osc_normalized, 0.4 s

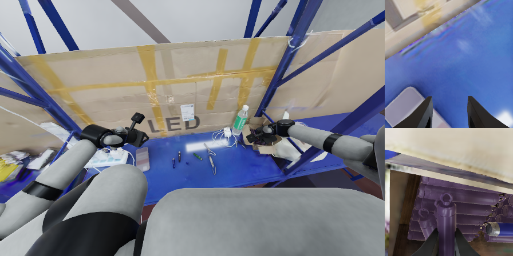R 530 -365 54, 18 -19 -96, 96 22 14, 11. L 460 307 175, 58 -28 -77, -42 -91 1, 26. Base. Camera 66 62 652, 70 1 -72, 0 -100 -1

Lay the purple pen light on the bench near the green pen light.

[-0.032, 0.064, 0.148, 0.040, 0.004, 0.025, 1.00, 0.000, 0.000, 0.000, 0.000, 0.000, 0.000, 0.42, 0.000, 0.000, 0.000]
